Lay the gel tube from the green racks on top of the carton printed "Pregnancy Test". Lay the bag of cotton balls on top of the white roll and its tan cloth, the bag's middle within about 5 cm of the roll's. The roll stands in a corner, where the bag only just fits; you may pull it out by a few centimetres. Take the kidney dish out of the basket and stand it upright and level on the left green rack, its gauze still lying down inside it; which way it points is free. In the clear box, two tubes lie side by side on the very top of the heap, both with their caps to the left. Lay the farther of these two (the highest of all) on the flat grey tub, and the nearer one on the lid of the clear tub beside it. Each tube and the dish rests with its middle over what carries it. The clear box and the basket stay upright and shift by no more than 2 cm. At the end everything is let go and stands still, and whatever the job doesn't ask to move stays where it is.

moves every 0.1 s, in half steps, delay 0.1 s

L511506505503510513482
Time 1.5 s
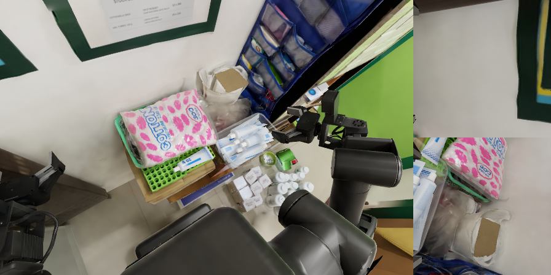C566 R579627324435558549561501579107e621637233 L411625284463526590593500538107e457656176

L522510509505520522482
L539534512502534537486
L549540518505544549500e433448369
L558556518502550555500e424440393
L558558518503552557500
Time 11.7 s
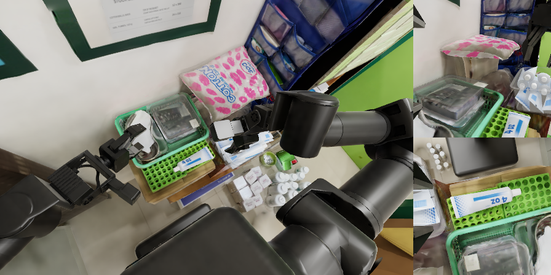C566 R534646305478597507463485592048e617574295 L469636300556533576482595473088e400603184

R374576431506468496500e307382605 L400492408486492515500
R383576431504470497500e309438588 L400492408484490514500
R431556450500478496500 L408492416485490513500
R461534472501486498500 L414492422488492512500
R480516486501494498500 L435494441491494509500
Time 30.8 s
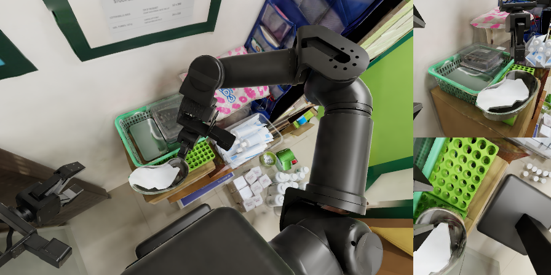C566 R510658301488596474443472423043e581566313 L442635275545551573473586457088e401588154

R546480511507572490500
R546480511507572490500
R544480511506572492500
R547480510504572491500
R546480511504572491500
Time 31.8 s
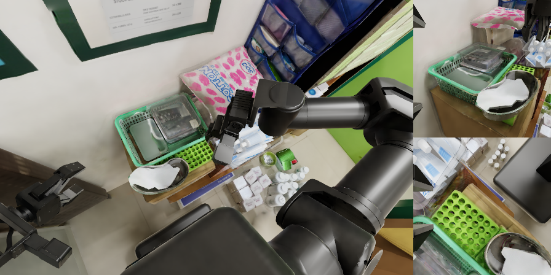C566 R538650311494600501409495542043e622577294 L442635275545551573473586457088e401588154

R580488546495572491500
R582490556495570493500
R582492556494564495500
R562494546496548496500
R542496532497534496500
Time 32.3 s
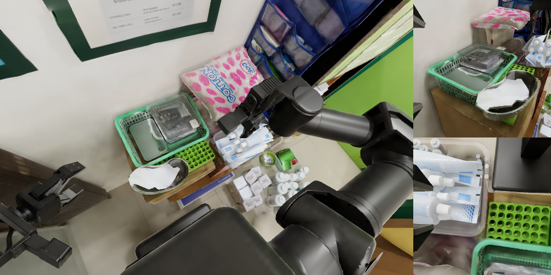C566 R558648323502600496446504584043e629587286 L442635275545551573472586457088e401588154

R521496517501516498500
R505498507
hold
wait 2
R500522500
R501546498
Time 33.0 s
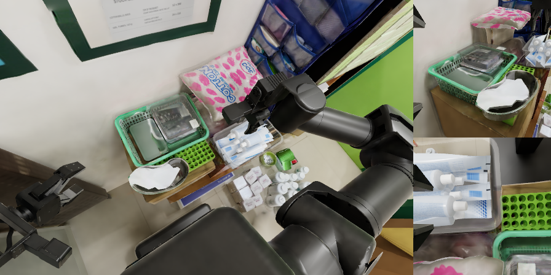C566 R560649326502600497453503588043e630589285 L442635275545551573472586457088e401588154

R504554493497498501500
R504548493
R503542495
R504536496
R503520499499500497460
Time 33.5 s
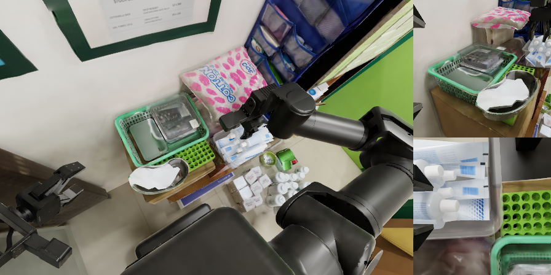C566 R561660325501600496452504588043e630589285 L442635275545551573472586457088e401588154

R501508498499500497460
R501502503501500498466
R501502503500500500466
R501500503500500500466
R501500503
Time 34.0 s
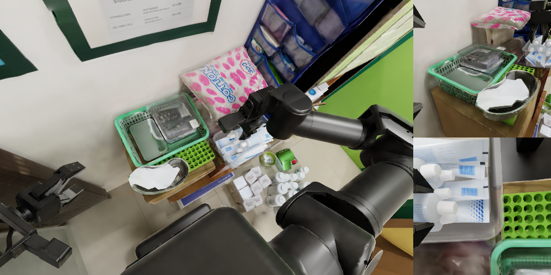C566 R561661324502600495452505587035e630588286 L442635275545551573472586457088e401588154

hold
R499474497
R498448495
R477434484
R461434476504498502490
R428458456507492499490
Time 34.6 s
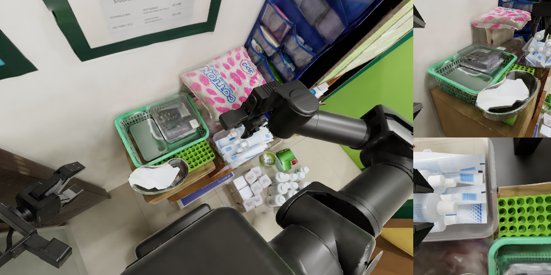C566 R558650321502600495452505588035e625584289 L442635275545551573472586457088e401588154

R400482440508490497490
R390492430508486493490
R381496425508486493490e337434600
R369500417507480495490e317476590
R365502420506476496490
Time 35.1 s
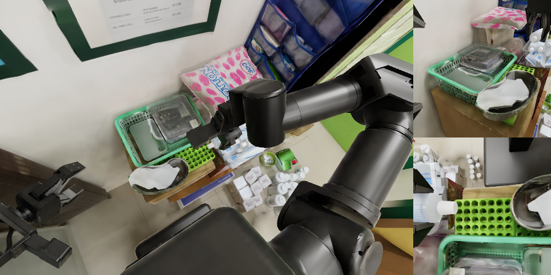C566 R530648305506600503446500584035e598564307 L442635275545551573472586457088e401588154

R362504436504458497490
R359506451504440497490
R387506475506434496490e386430482
R411506491507434495490e419432474
R423506511507434495490
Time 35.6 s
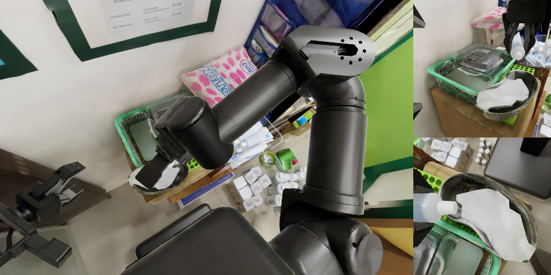C566 R498649295503599510412498547035e563558312 L442635275545551573473586457088e401588154

R421510515507428495490
R429518527504426496490
R432524533500426496490
R447530548497430496490
R458536553495432497490
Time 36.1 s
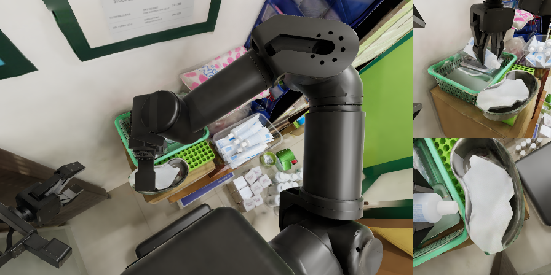C566 R478654301496599512402499479035e552554309 L442635275545551573473586457088e401588154

R473532545495452497490
R481522533496470498490
R489510513498484499490e493524505
R498504504e500514504
R500500496
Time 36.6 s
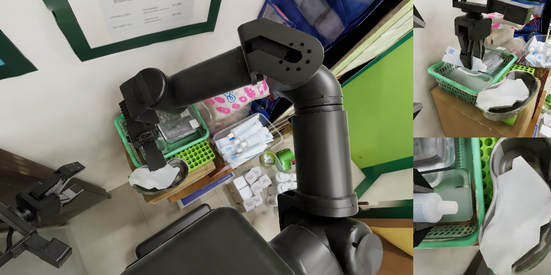C566 R474659308495599509411499454035e549560311 L442635275545551573472586457088e401588154

hold
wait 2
R498518499504500502490
R498540499507500504490
R504556496506500501490
R504562496504500500490
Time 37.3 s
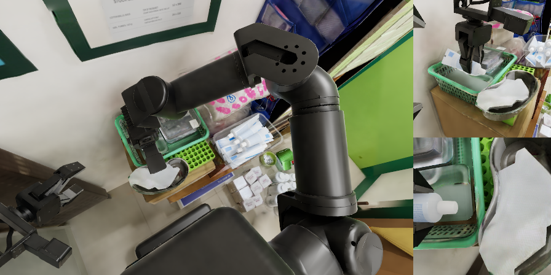C566 R473665309492599513411499454035e548563311 L442635275545551573472586457088e401588154

R504552497
R504540496e496536507
R506520501501500498526e507526508
R510508503498500499526
R504500504500500500523
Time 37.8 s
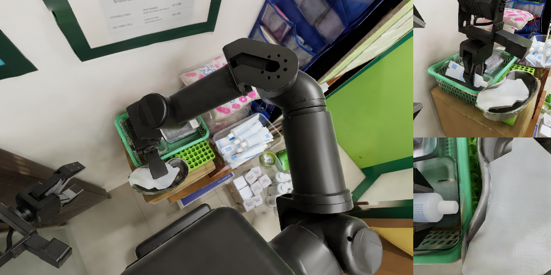C566 R475673309493599514411500454053e547569312 L442635275545551573472586457088e401588154

R502500501500500500507
hold
hold
hold
R501476498
R504452497
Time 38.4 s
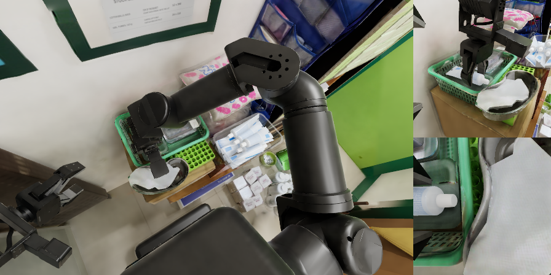C566 R475672308493599513411500454060e549567312 L442635275545551573472586457088e401588154

R508420497499506502500
R516404495499510502500
R547422494497530501483
R580448492495550502483
R609472487491564500489
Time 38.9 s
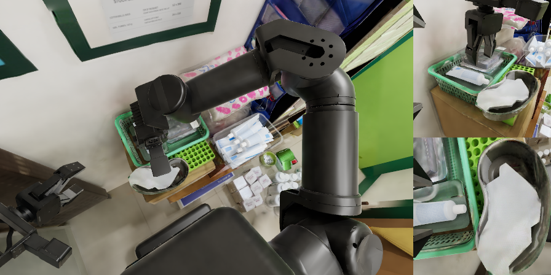C566 R485654307495599512403498475046e563560312 L442635275545551573472586457088e401588154

R621484486488570501500
R627488487488572501500e626518493
R629488488488572501500e628526485
R629488492489570499500
R632488503489566499500
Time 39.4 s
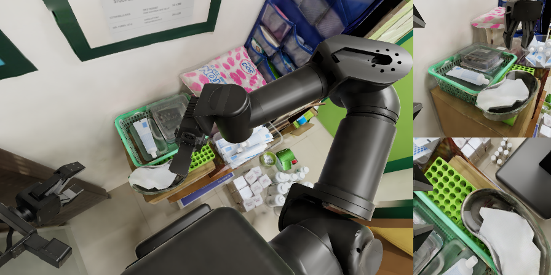C566 R517650304500600503408499540044e594564308 L442635275545551573472586457088e401588154

R633492515490556497500
R632494523492552498500
R629496533495546497500
R625500535494540499500
R615502534493536501500
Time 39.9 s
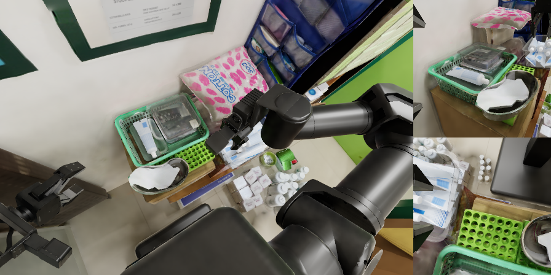C566 R552648312505600498434505575044e624580290 L442635275545551573472586457088e401588154

R607506533493536501500
R581502526496526500500e530542435
R558502518496518498500e520504461
R531502509497508496500
R511504501
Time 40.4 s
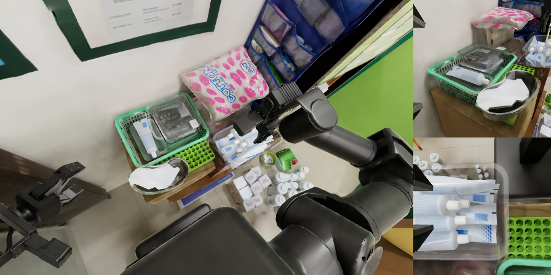C566 R570649318504600493450508586044e635598273 L442635275545551573472586457088e401588154

R503500499
hold
hold
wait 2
R502524496
R503548495501500503500
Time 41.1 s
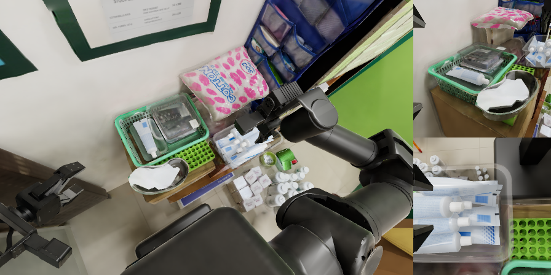C566 R570650318504600493450508586044e636598273 L442635275545551573472586457088e401588154

R503556490
R504550491e504482502
R503540495e503476508
R504534496
R502520496499500497460
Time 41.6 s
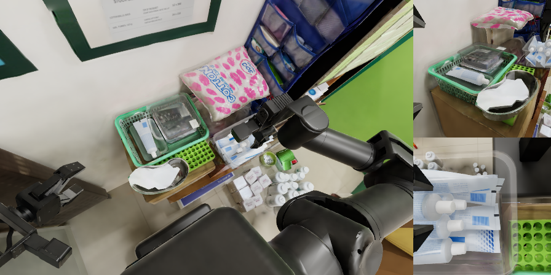C566 R570661317503600493450507586044e637596272 L442635275545551573472586457088e401588154

R502508496498500499460
R501502498500500500463
R500502500500500500463
R500502500500500500463
hold
R499478497
R496454496
R476436495
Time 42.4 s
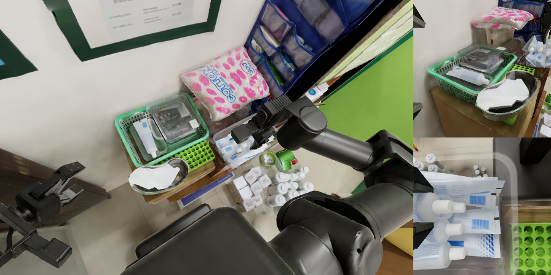C566 R571658315504600492450509586039e635594275 L442635275545551573472586457088e401588154

R461434494504500500490
R424456482509496500490e466446577
R396478471512492499490e435416613
R383490458511488496490
R377494455509490495490
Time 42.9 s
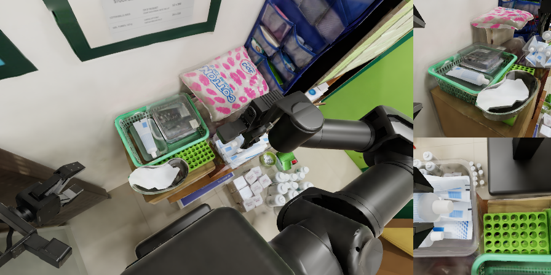C566 R551650309503600497450504587039e622583291 L442635275545551573472586457088e401588154

R372492466512488495490e325430623
R362492472513486497490e311472603
R354492488510486498490e318496575
R355496500505484498490
R378500516504486497490
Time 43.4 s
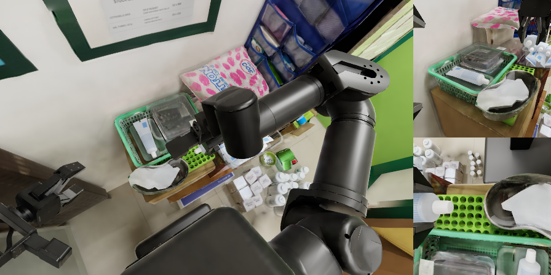C566 R518649305507600505442500582039e584572314 L442635275545551573472586457088e401588154

R397500523503486499490
R406502545503482499490
R405502560504478497490e429450490
R430500579504476497490e457456488
R452498588502472501490
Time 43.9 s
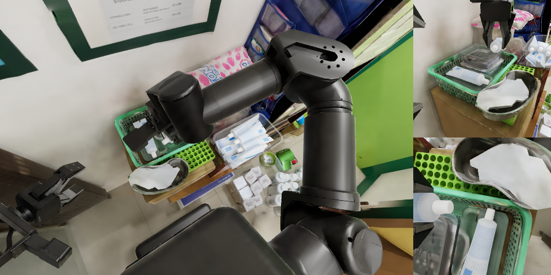C566 R493650316507599507427500569039e564566315 L442635275545551573472586457088e401588154

R477500578500480500490
R487500558500486500490
R492500530502492501490
R498498508
hold
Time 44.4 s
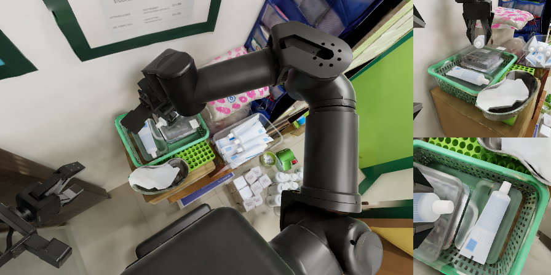C566 R490650328505600508420499560039e563564314 L442635275545551573472586457088e401588154

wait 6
R505514509501500498490
R512530517502498496490
R510538512
R505536503
R501520498501500498521
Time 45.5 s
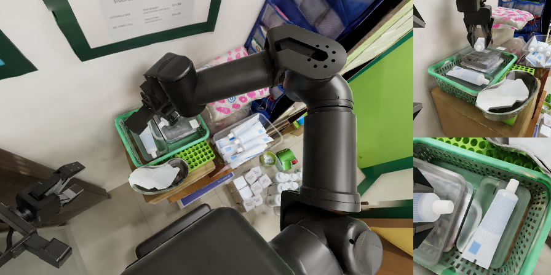C566 R491656330506599510419499559039e562566315 L442635275545551573472586457088e401588154

R501508498501500498521
R500502500500500500518
R500502500500500500505
hold
hold
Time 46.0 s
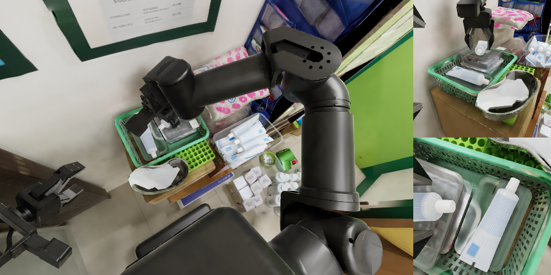C566 R491657330507599510419500559058e562565315 L442635275545551573472586457088e401588154

hold
R500484500
R502466501
R504446491
R505434480
R511440461
R518452446
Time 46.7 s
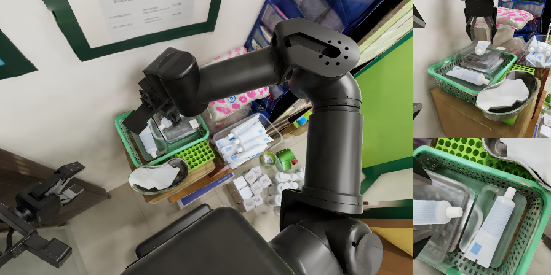C566 R493645326507599510420500560058e565561313 L442635275545551573472586457088e401588154

R518468451
R511476465
R504486484
R500494496
hold
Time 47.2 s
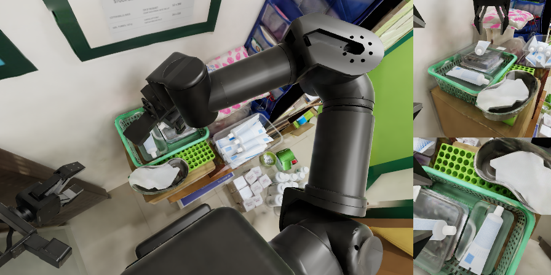C566 R495641318507599510419500559058e567557312 L442635275545551573472586457088e401588154

hold
hold
hold
hold
hold
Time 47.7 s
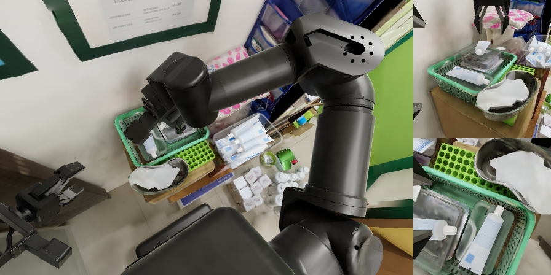C566 R495641318507599510419500559058e568557312 L442635275545551573472586457088e401588154

hold
hold
hold
hold
hold
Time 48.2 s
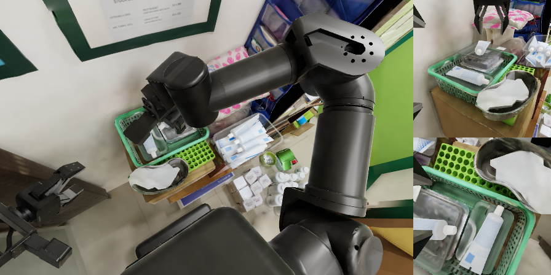C566 R495641318507599510419500559058e568557312 L442635275545551573472586457088e401588154

hold
hold
hold
hold
hold
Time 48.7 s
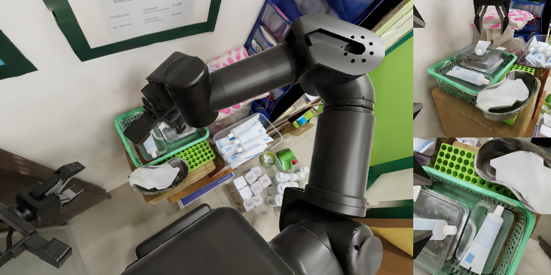C566 R495641318507599510419500559058e568557312 L442635275545551573472586457088e401588154

done
